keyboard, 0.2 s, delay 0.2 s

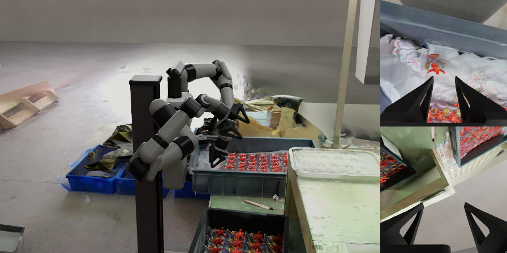R 201 593 1595, 78 62 -7, 38 -39 84, 89. L 102 868 1886, -38 92 1, -10 -5 99, 45. Base. Camera 963, 0 34 94, 100 0 0

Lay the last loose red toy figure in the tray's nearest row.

L> a5 r1 s6 k1 q1
